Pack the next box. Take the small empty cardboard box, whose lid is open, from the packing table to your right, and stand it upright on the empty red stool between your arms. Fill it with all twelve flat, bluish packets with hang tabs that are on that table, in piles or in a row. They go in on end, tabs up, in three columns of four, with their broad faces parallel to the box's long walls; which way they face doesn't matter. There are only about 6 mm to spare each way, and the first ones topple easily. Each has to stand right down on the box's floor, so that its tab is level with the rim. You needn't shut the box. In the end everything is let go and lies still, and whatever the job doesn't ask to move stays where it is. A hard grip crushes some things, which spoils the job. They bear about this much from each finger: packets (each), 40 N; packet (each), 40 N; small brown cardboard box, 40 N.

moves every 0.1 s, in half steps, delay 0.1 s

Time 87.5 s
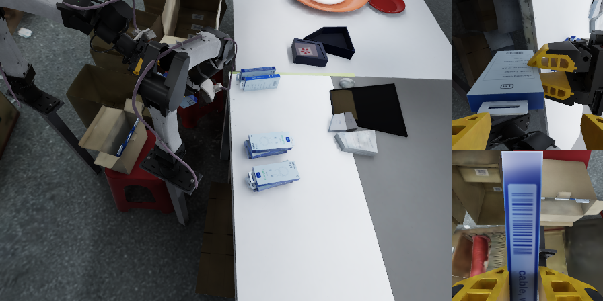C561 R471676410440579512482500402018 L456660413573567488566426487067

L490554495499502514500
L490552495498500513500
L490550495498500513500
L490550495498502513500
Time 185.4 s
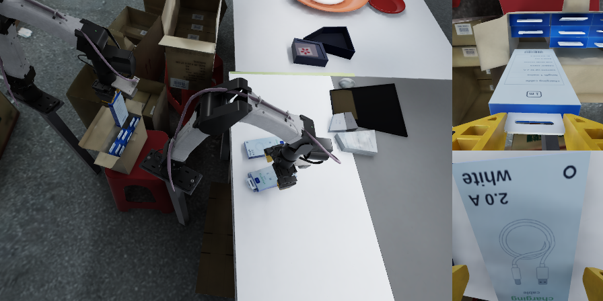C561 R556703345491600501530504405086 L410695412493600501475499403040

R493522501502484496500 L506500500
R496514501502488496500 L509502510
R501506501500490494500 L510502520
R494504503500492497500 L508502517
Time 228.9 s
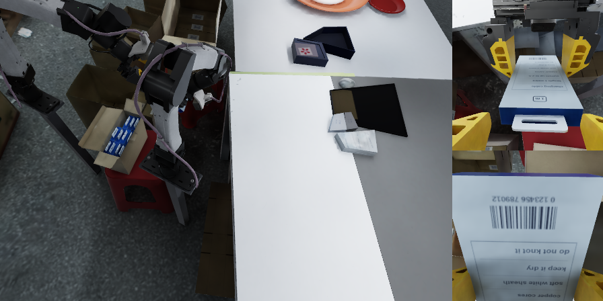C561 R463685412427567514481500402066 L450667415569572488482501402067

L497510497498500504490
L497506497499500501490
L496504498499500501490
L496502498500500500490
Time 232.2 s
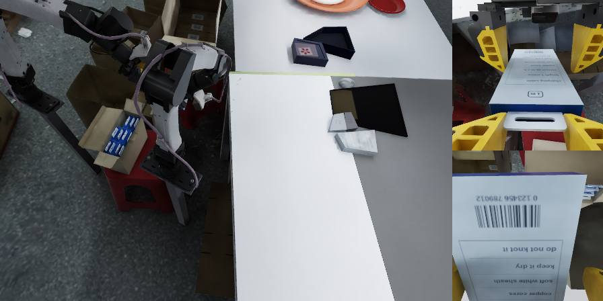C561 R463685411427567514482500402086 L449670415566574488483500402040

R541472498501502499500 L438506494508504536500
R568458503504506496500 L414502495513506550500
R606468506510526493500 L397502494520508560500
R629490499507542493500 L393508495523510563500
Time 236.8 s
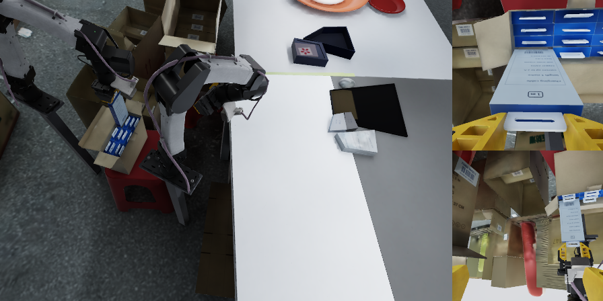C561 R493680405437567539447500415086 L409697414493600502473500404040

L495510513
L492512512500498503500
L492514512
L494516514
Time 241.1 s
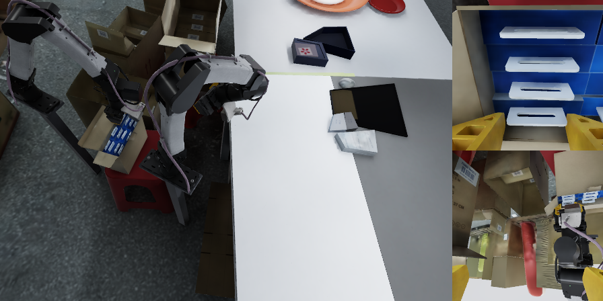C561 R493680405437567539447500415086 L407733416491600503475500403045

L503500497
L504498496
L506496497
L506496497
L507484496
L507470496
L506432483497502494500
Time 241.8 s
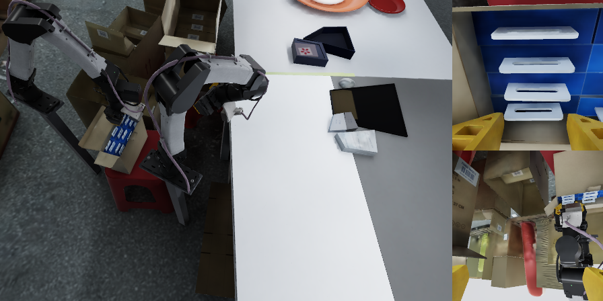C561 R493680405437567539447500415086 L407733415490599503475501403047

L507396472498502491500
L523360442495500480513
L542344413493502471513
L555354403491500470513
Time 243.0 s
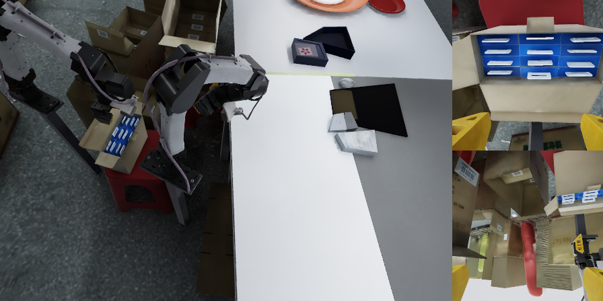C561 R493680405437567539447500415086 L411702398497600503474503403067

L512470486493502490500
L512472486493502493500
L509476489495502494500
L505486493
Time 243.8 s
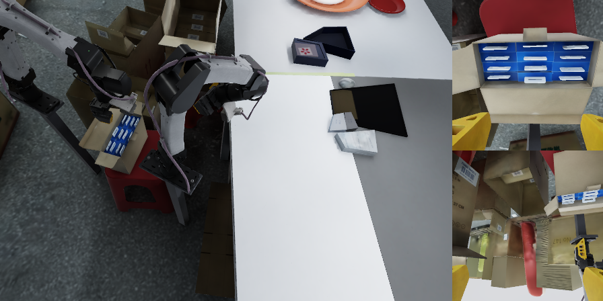C561 R493680405437567539447500415086 L413699396502600500474501403067

hold
hold
hold
hold
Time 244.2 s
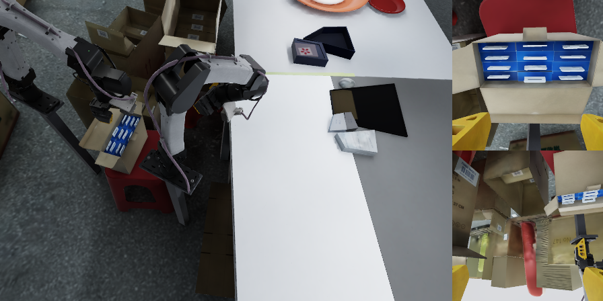C561 R493680405437567539447500415086 L413699396501600500474501403067

hold
hold
hold
hold
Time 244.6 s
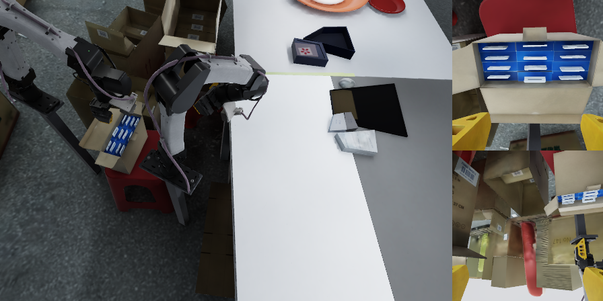C561 R493680405437567539447500415086 L413699396501600500474501404067

hold
hold
hold
hold
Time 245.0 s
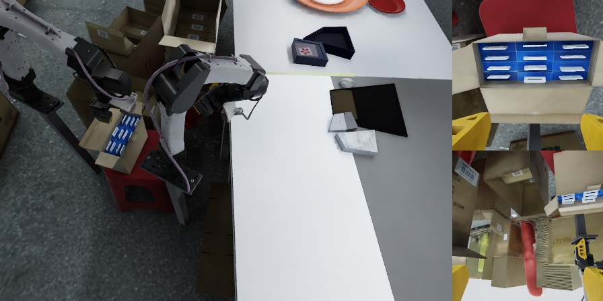C561 R493680405437567539447500415086 L413699396501600500474501404067

done
